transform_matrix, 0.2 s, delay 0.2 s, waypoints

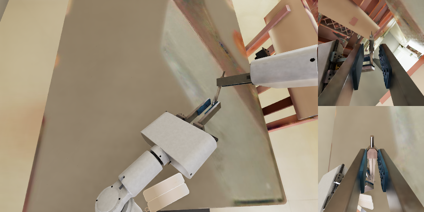R 641 -166 217, 28 60 -75, 20 -80 -56, 13. L 593 -137 182, 65 -76 -11, 58 58 -57, 20. Camera 444 18 580, 36 -4 -93, -4 -100 3
right matrix: 0.940 0.202 0.276 0.641 -0.004 -0.800 0.600 -0.166 0.342 -0.565 -0.751 0.217; gripper: 0.013
left matrix: -0.496 0.581 0.646 0.593 -0.306 0.579 -0.756 -0.137 -0.813 -0.573 -0.109 0.182; gripper: 0.020

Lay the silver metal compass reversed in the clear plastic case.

right matrix: 0.941 0.199 0.274 0.641 -0.009 -0.795 0.606 -0.166 0.339 -0.573 -0.747 0.217; gripper: 0.000
left matrix: -0.556 0.485 0.675 0.549 -0.369 0.584 -0.723 -0.085 -0.745 -0.651 -0.145 0.191
